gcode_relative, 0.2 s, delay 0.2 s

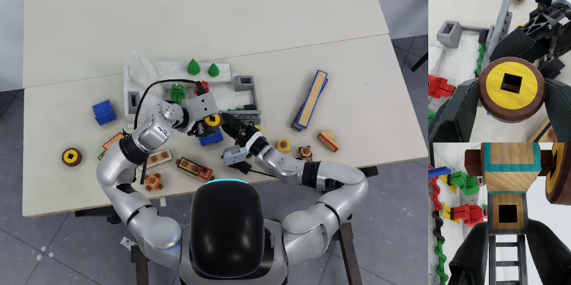R 319 -4 118, 69 72 -6, 19 -11 98, 31. L 299 30 169, 21 -65 -73, -97 -24 -6, 51. Camera -32 36 1013, 31 -1 -95, -4 -100 0

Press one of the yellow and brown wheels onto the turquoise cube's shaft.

T1 G91 G1 X0.0 Y0.0 Z0.0 A0.0 B0.0 C0.0 S17.5
T2 G91 G1 X1.3 Y2.4 Z-1.0 A0.0 B0.0 C0.0 S37.4
